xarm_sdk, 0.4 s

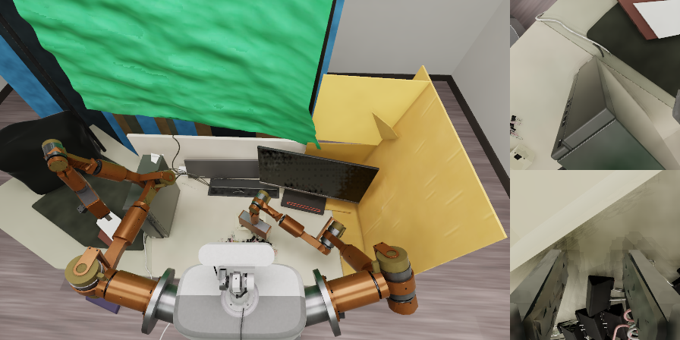R 345 -25 22, 1 0 -100, -54 -84 0, 24. L 282 534 429, -3 3 -100, 70 72 0, 84. Camera -144 -50 1318, 56 2 -83, 0 -100 -2
right.set_servo_cartesian([345.0, -25.4, 21.7, -179.8, -0.3, -32.4])
right.set_gripper_position(243)
left.set_servo_cartesian([281.7, 533.8, 428.7, 179.8, -2.6, 135.7])
left.set_gripper_position(849)

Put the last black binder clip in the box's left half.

right.set_servo_cartesian([346.6, -25.1, 14.1, -179.8, -0.6, -32.2])
right.set_gripper_position(228)
left.set_servo_cartesian([281.7, 533.8, 428.7, 179.9, -2.7, 135.6])
left.set_gripper_position(842)
